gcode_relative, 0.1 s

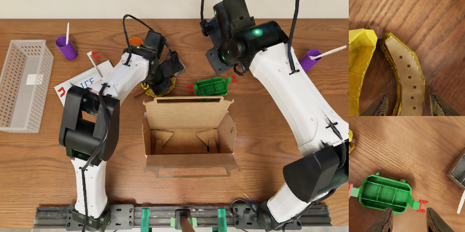R 439 -107 219, 46 3 -89, 49 -84 23, 31. L 437 65 42, 16 -26 -95, -85 -52 0, 39. Camera 61 33 788, 33 -1 -94, 0 -100 1

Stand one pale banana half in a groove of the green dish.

T1 G91 G1 X0.0 Y0.0 Z0.0 A0.0 B0.0 C0.0 S30.0
T2 G91 G1 X-0.6 Y0.4 Z-0.7 A0.0 B0.1 C0.0 S40.3
